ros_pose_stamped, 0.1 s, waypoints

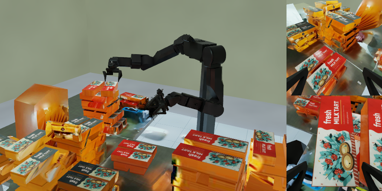R 561 -314 369, 29 63 -72, 91 -41 1, 99. L 439 213 312, 93 -3 -38, -3 -100 1, 99. Camera 1048 1675 984, -33 -88 -34, -94 35 0
right_pose: {position: {x: 0.5612, y: -0.3137, z: 0.3691}, orientation: {x: -0.780, y: -0.503, z: -0.315, w: 0.199}}
right_gripper: {position: 0.0995}
left_pose: {position: {x: 0.4394, y: 0.2129, z: 0.3117}, orientation: {x: 0.829, y: -0.010, z: 0.559, w: 0.011}}
left_gripper: {position: 0.0993}

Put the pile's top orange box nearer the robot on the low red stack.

right_pose: {position: {x: 0.5590, y: -0.3091, z: 0.3519}, orientation: {x: -0.775, y: -0.502, z: -0.323, w: 0.209}}
right_gripper: {position: 0.0993}
